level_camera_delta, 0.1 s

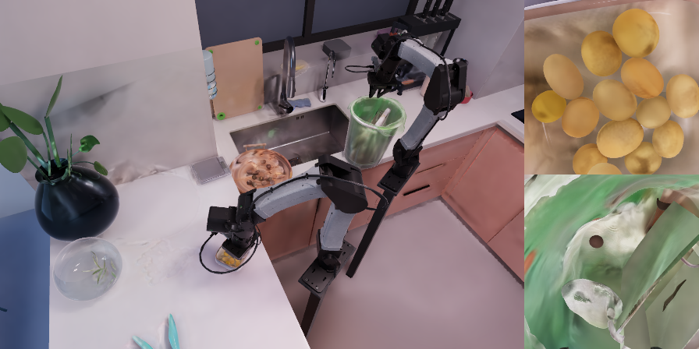R 449 773 1087, -6 98 19, 100 6 2, 29. L -74 911 464, -16 99 1, 57 9 82, 12. Camera 969, 0 76 65, 100 0 0

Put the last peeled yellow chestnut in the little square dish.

R500500500500500500499 L496515496500501504495
